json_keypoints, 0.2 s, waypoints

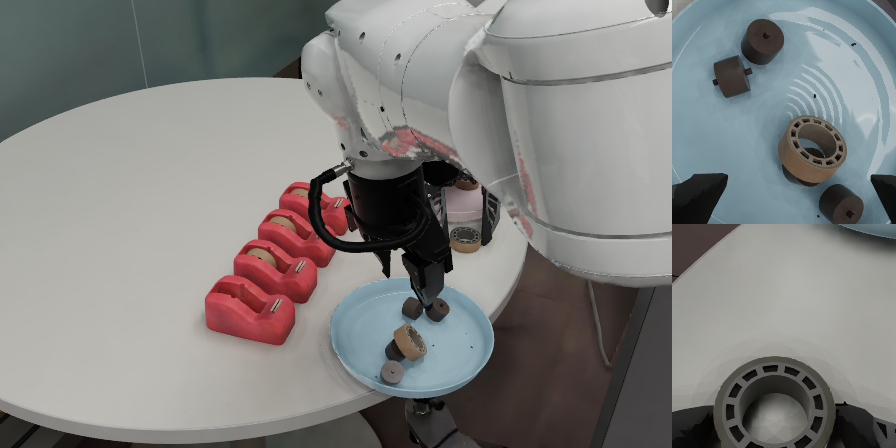R 268 -72 9, -22 73 -65, 96 29 0, 41. L 301 161 99, -11 -14 -98, -78 62 0, 56. Camera 192 712 562, 26 -78 -57, -95 -32 0
{"right": {"points": [294.9, -159.7, 87.0, 238.6, -81.0, 9.6, 297.3, -63.2, 9.4]}, "left": {"points": [314.1, 178.6, 217.4, 271.1, 185.1, 99.2, 330.7, 137.9, 99.4]}}

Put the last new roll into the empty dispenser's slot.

{"right": {"points": [294.3, -160.0, 106.7, 258.4, -74.9, 29.5, 277.6, -69.2, 29.4]}, "left": {"points": [314.1, 178.4, 217.3, 271.6, 184.7, 99.2, 330.4, 138.0, 99.4]}}
